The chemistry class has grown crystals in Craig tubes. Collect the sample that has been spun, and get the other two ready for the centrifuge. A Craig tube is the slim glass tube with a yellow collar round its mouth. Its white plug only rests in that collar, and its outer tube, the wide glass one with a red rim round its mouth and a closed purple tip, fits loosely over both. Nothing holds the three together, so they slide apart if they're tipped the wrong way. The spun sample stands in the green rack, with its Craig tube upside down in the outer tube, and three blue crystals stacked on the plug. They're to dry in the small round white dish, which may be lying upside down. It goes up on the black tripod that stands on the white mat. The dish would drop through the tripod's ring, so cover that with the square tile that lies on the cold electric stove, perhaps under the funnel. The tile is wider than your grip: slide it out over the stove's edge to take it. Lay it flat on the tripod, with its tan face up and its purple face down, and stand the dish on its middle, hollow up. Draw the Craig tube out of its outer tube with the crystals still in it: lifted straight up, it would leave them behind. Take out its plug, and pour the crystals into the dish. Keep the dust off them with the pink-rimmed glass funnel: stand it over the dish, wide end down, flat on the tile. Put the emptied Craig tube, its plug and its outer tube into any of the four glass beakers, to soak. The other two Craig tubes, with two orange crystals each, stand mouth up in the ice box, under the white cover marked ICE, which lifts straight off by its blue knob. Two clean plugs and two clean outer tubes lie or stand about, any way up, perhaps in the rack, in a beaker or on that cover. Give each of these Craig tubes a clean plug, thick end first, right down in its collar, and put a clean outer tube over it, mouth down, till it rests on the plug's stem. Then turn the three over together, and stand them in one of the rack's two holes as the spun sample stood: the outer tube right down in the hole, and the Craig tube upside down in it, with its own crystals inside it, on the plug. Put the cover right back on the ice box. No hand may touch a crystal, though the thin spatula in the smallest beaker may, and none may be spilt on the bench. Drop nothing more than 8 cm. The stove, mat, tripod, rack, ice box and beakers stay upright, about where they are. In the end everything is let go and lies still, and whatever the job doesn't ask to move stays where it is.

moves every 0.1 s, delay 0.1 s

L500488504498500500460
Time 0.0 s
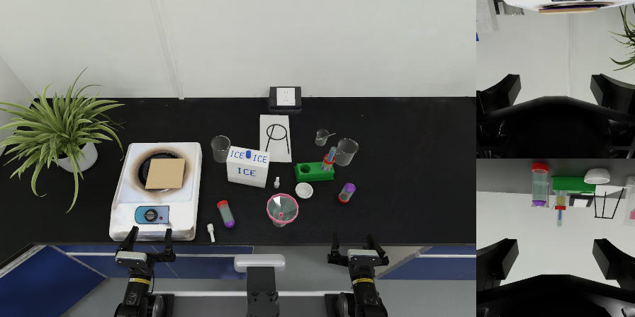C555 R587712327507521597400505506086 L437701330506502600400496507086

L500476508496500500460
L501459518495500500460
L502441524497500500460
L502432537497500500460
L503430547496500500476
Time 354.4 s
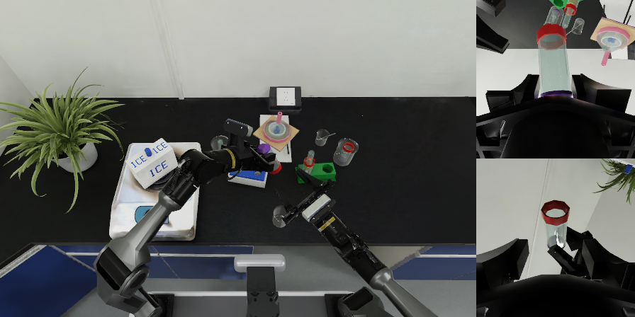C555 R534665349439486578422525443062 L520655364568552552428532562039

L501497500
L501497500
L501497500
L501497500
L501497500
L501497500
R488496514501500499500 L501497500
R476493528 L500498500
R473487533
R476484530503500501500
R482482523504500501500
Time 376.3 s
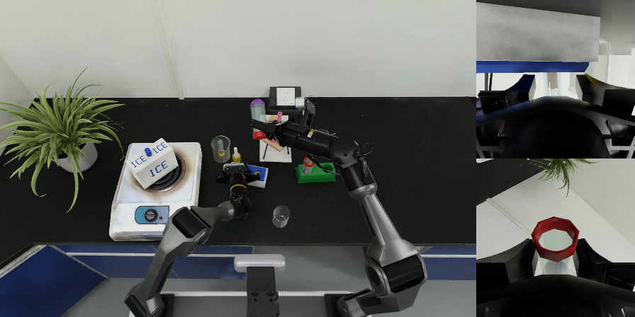C555 R513638374418520554453424456038 L499733407496531595400501496049

L508495500501505501500
L505495500
L502496500
L501496500
L501496500
L501495500501501499460
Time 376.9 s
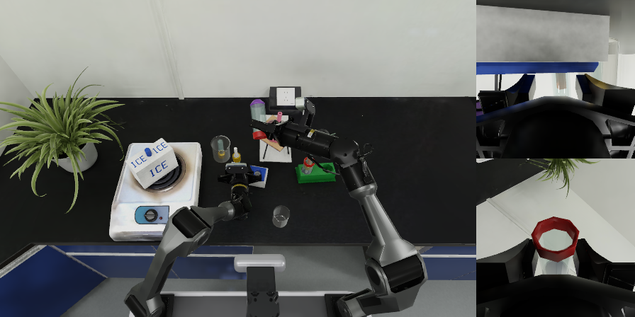C555 R513638374418520554453424456038 L502733407500531595400500500049

L501495500501501499460
L501496500501501500466
L502496499501501500479
L502496499501501500479
L502496499501501500479
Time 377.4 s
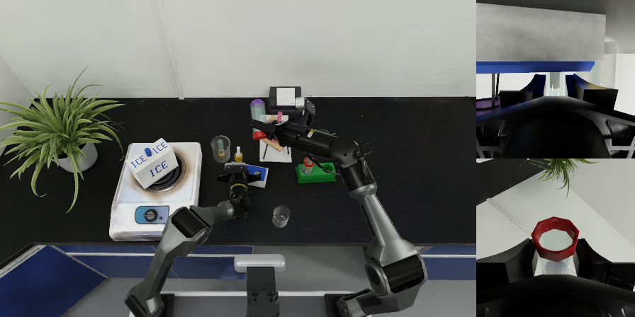C555 R513638374418520554453424456038 L501733408500531595400500500022

L502496499
L502496499
L502497499
L502497499
L502497499
L501497499
L502497499
L502497499
L502497499
L501497499
L501497499
L501497499
L501497499
L502497499
L501498500
L501498500
L501498499
L501498500
L501498500
L501498499
L501498500
L501498500
L501498500
L501498500
L501498499
L501488500
L501479500
L503467499
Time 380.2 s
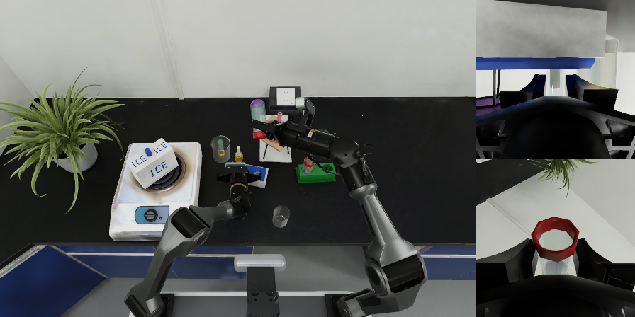C555 R513638374418520554453424456038 L501731407500530595400500501022

L503460499500502499490
L508461489494510495490
L513466479488517491490
L517472467484523487490
L518478461482525486490
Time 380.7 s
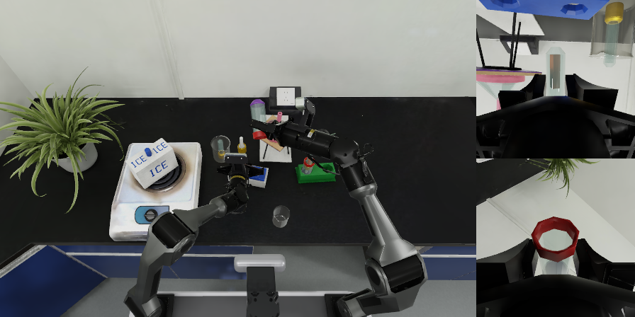C555 R513638374418520554453424456038 L506714403515534593401507513022

L520480455481526484490
L524478452481526483490
L526477448481526481490
L527475447480526480490
L526473445480526479490
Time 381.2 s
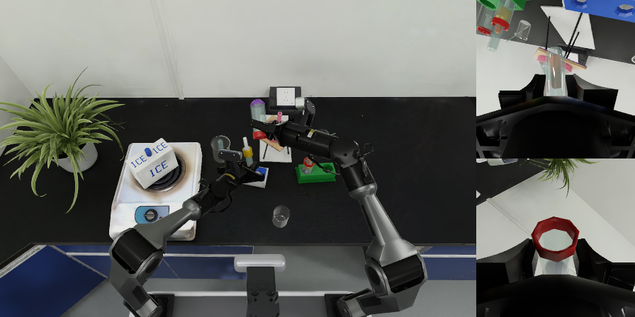C555 R513638374418520554453424456038 L513699384553544573415533542022

L526470445480525478490
L525467444481526479490
L525464444480525478490
L523461444479525478490
L523456445479526477490
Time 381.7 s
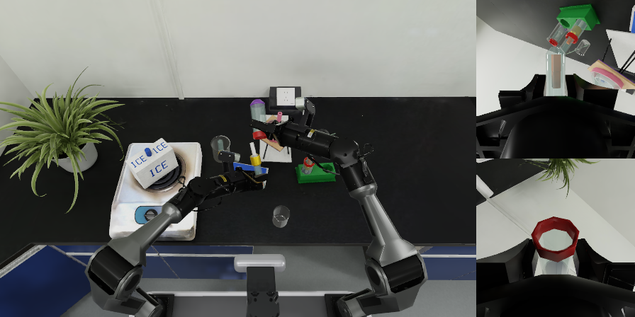C555 R513638374418520554453424456038 L520684363581540543441558556022

L522452446480526477490
L522449447481526477490
L518455457485522481490
L515461467488518484490
L511473480490512487490
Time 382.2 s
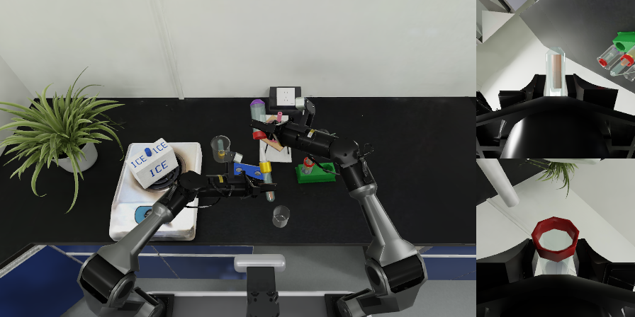C555 R513638374418520554453424456038 L525668345595528514469574560022

L509482488490509489490
L508487492490507490490
L508488493490506490490
L508489494490506490490
L508489495490505490490
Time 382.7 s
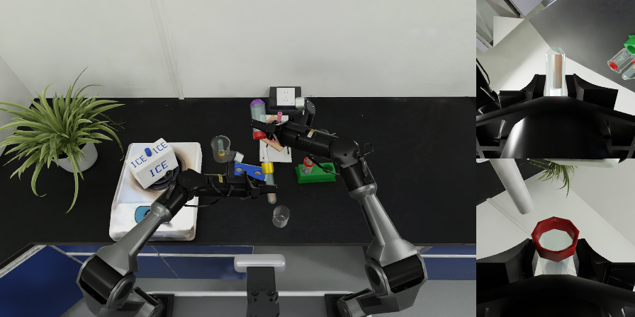C555 R513638374418520554453424456038 L525666343596527511472574560022

L508489495490505490490
L508489495490505490490
L508489495490505490490
L508489495490505490490
L507490496491505491490
L506491497493504493490
L504492498495502494490
L504491498496502494490
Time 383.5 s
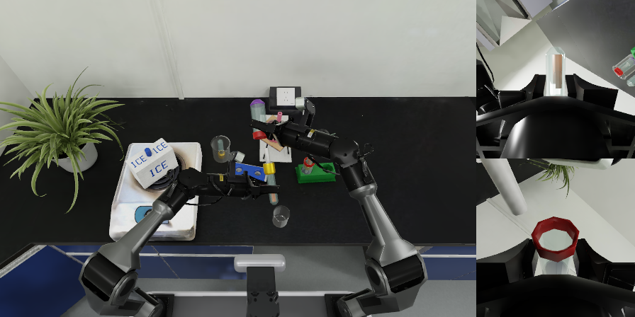C555 R513638374418520554453424456038 L526665342597525507476578557022

L504491498496501494490
L503491499496501494490
L503492499496501495490
L503492498496501495490
L503492498496501495490
L503492499496501495490
L503492499496501495490
L503492499496501495490
L503492498496501495490
L503492498496501495490
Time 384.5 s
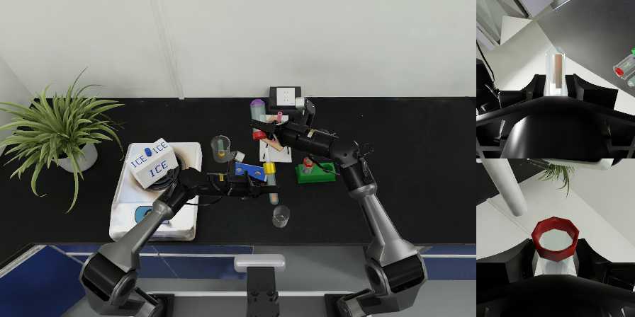C555 R513638374418520554453424456038 L527665342597524507477579557022

L503493499496501495490
L503494499497501496490
L503494498497501496490
L502494498497501496490
L502494499497501496490
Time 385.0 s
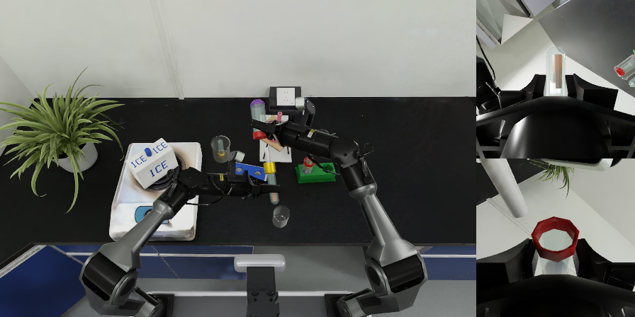C555 R513638374418520554453424456038 L527664342597523507477580556022

L502494498497501496490
L502494498497501496490
L502494498497501496490
R502505500 L502494498497502496490
R504509500500501501490 L502494498497502496490
R505512501 L502496499498501497490
R506512503 L502496499
R505509504 L502496499
R505509503 L501496499
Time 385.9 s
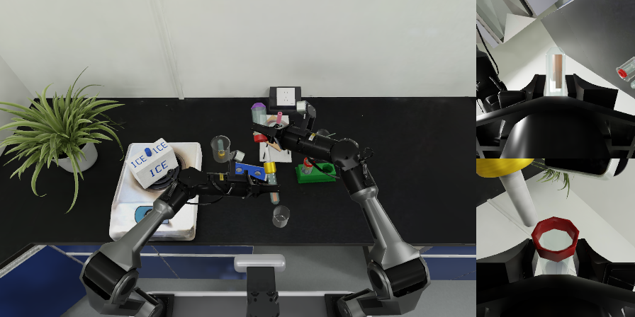C555 R514640373418519554453424455038 L527664342597522506479581555022

R505510503 L501496500
R506511503 L501496500
R505509503499502500490 L501496500
R503507502 L502496499
R502505502 L502496499
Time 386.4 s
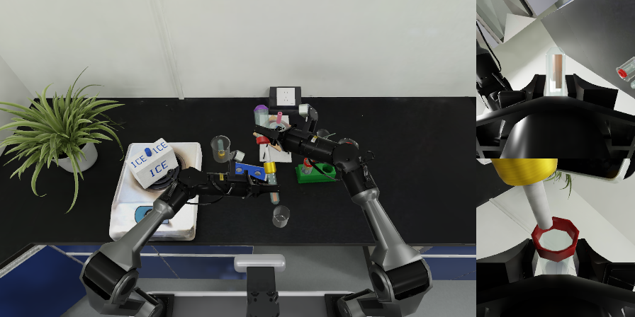C555 R516642374418519555453424456038 L527664342597522506479581555022

R501505501 L501497499
R500506501 L501498500
R500506501 L501498500
R500507502 L501498499
R500506501 L501498499
R500507501 L501498499
R500507501 L501498499
R500506502 L501498499
R500506501 L501498499
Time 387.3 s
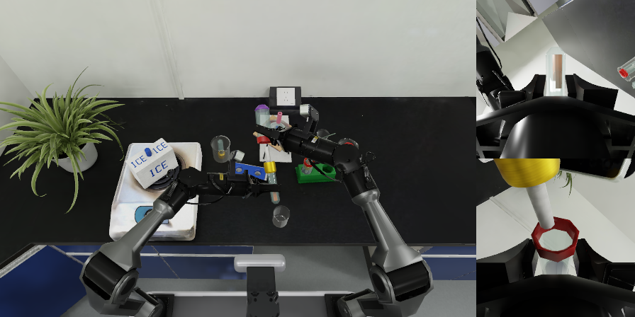C555 R516642374419518555453424456038 L527663342598521506480581555022

R500506501
R500506502
R500506502
R500506501
R500506501
R500506502
R500506502
R500506501
R500506501
R500506502
R500506502
R500506502
R500506502
R500506501
R500505501
R500504501
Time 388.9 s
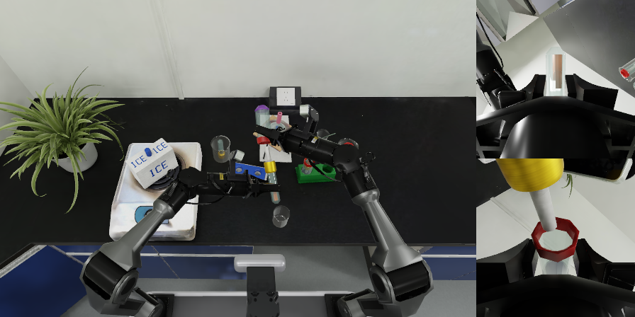C555 R516643374419519555452424456038 L527663342598520505480582554022

R500503501
R500502501
R500502501
R500502501
R500502501
R500502501
R500502501
R500502501
R501509496498500500490
R503515492496500499490
R505518487495500499490
R506517485495500499490
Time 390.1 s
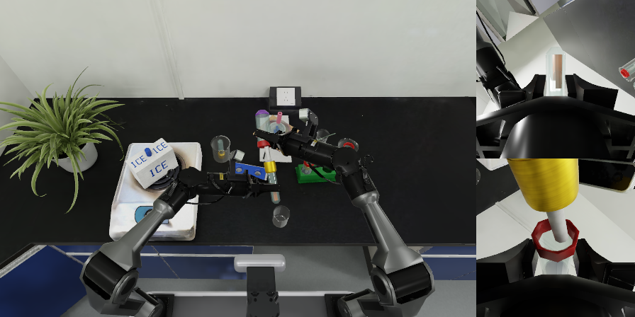C555 R517647373419521555452423459038 L527663342598520505480582554022

R505512487497499499490
R503508490
R502506492498499499490
R501507492
R500506493
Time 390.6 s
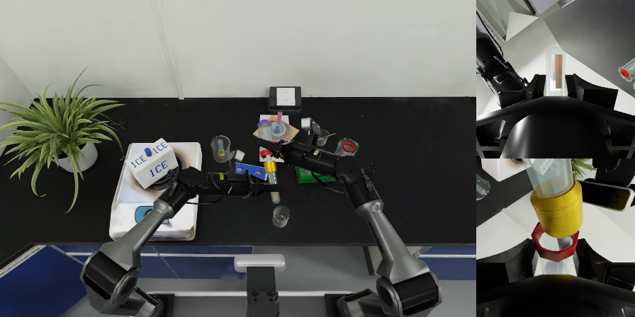C555 R518651368419524554451422462038 L527663342598520505480582554022

R499505493
R498504493
R498504493
R498503492498498499490
R498503493
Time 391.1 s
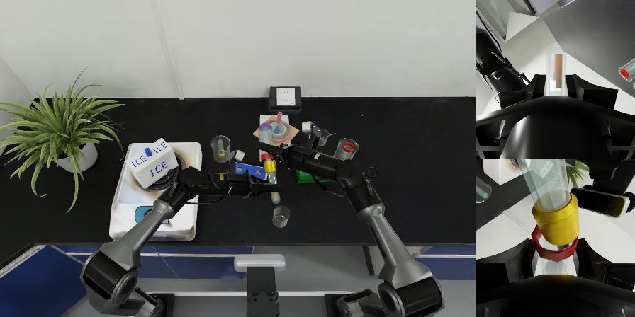C555 R519651366419524554451421462038 L527663342598520505480582554022

R497503492
R497504491
R497504491499497499490
R497504491
R497505493
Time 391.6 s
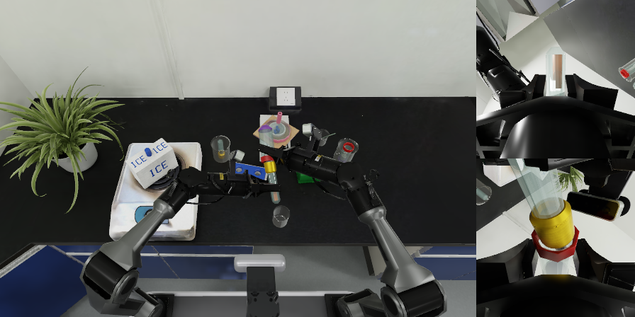C555 R519651364419524554451421462038 L527663342598520505480582554022

R497506494
R498507495498498499490
R498507496498498499490
R498508497497498499490
R498509497497498499490
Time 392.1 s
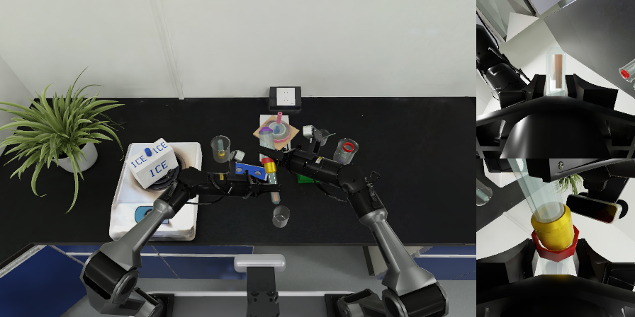C555 R519652363419524554451421462038 L527663342598520505481582554022

R498509497497498499490
R498509497497498499490
R498508498497498499490
R498508498497498499490
R498509498497498499490
R498509498497498499490
R497508498497498499490
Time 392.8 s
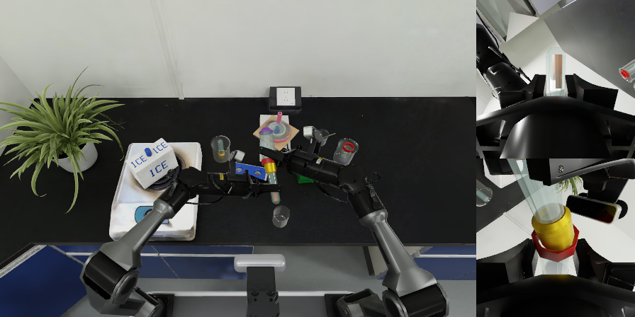C555 R519652363419524554451421462038 L527663342598520505481582554022

R498508498498498498490
R497508498498498498490
R497508498497498499490
R497508498497498499490
R498508498498498498490
R498508498498498498490
R497508498497498499490
R497508498497498498490
R498508498498498498490
R497508498498498498490
R497508498498498498490
R497508498498498498490
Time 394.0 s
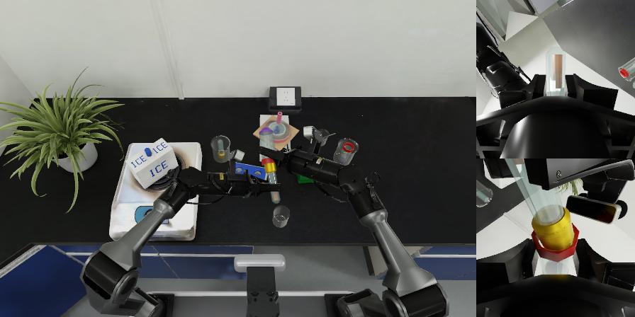C555 R519652363419524553452421463038 L527663342598520506480582554022

R497508498498498499490
R497508498498498498490
R497508498498498498490
R497508498498498498490
R497508498498498498490
R498508499498498498490
R497509495501496498490
R496509491505494498490
R496510489508493498490
R496509488509492498490
R496509487509492499490
R495509486509492499490
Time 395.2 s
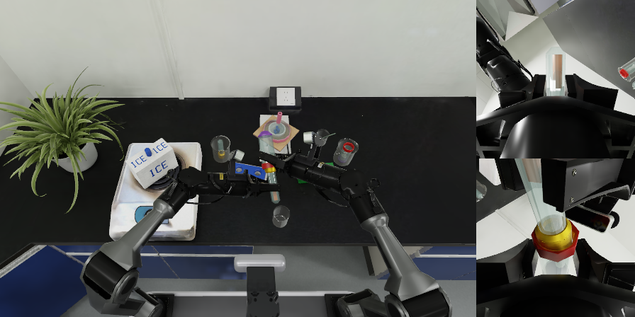C555 R519653360416519551453426451038 L527663342598520505480582554022

R495510485507492499490
R495511484505492499490
R496513483502493500490
R497514483500494500490
R495515485494494500490 L499502497496500500490
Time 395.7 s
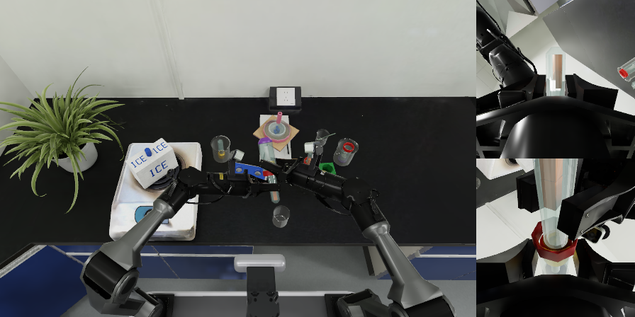C555 R519655356415515550454432443038 L527663342598520506480582554022

R493515486490494500490 L498504494492499501490
R490518485485493500490 L497507490487498501490
R489522483481492500490 L496510488484497501490
R488524482479492500490 L495512487482497502490
R488524482478492500490 L495513488481496502490
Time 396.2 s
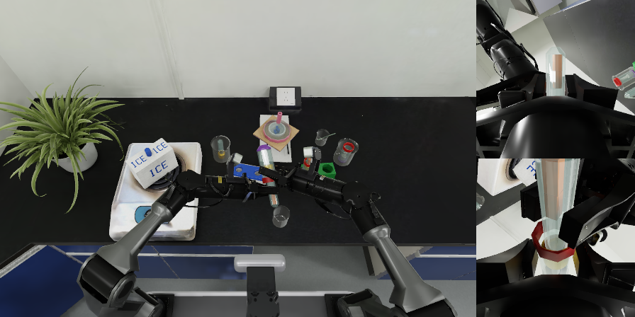C555 R518659352413521545457423452038 L526665339598521504479589541022

R488525482478492499490 L495513489480496502490
R488525482478491499490 L495515490480495502490
R487526482477491499490 L494516491480495503490
R487525481477491500490 L494516492480495503490
R487524480477491500490 L494516492480495503490
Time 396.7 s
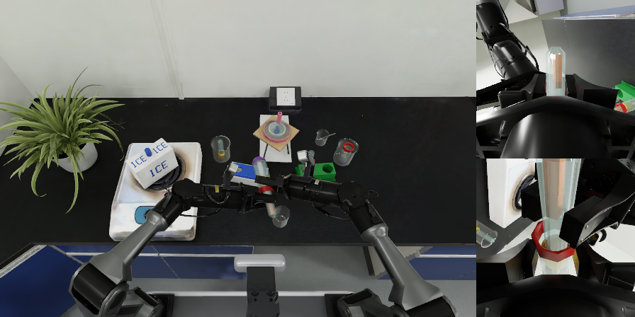C555 R515665347411529536460414469038 L524667333597523503477596519022

R487524479477490500490 L495517492480495503490
R488525478477490499490 L495518492480495503490
R488524477477490499490 L495519493479495504490
R488524477477490500490 L495519493479495504490
R488522476477490500490 L495519494480495504490
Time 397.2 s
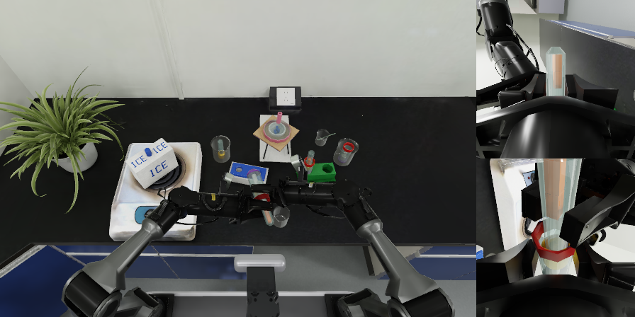C555 R512671342409535523462408489038 L522670329597524502476597493022

R491518480482491500490 L496517496485496504490
R492515480483492500490 L497516498487497503490
R492514480485492501490 L497516498488497503490
R492514480485491501490 L497516498488497504490
R493513481486491501490 L498515499489497503490
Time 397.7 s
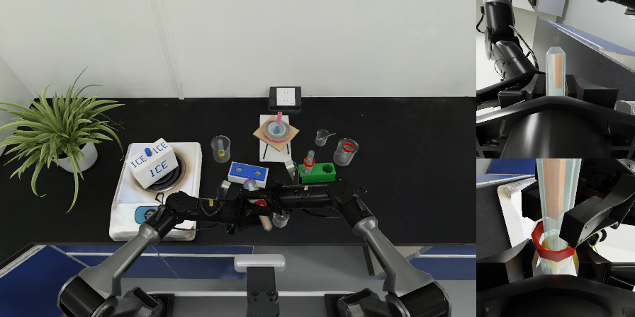C555 R510676338408538513462407504038 L520673325597526501475593475022

R493511481486491501490 L498514500490497503490
R493511480486492501490 L498515500490497503490
R493511480486492501490 L498515499489497503490
R493509481487492501490 L498514500491498503490
R494507484490492501490 L499513502493498503490
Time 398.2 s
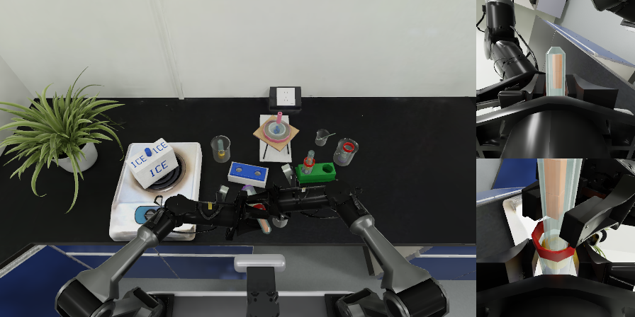C555 R509678336408539508462408511038 L519674324596527500475591466022

R495506485491493502490 L499512503495498503490
R495505485493493502490 L499512504496499503490
R496504486493493502490 L499512504497499503490
R496505486494493501490 L500511503497499503490
R496504486494493501490 L500512503497499503490
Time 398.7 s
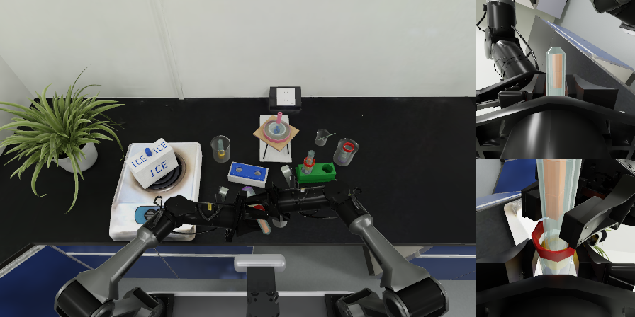C555 R509678336408538507463408514038 L519674323596527500475590464022

R496504486494493501490 L500512503497499503490
R496505486494493501490 L500512504497499503490
R496505486494493501490 L500512504497499503490
R496504486494493501490 L499511504497499503490
R496505486494493501490 L499511504497499503490
R496505486494493501490 L500512504497499503490
R496505486494493501490 L500512503497499503490
R496504486494493501490 L500511503497499503490
R496504486494493501490 L500512504497499503490
R496504487494493501490 L500511504497499503490
R496504487494493501490 L500511504498499503490
R496503487494493501490 L500511504498499503490
R497503487495494501490 L500510504498499502490
R497502487495494501490 L500510504498499502490
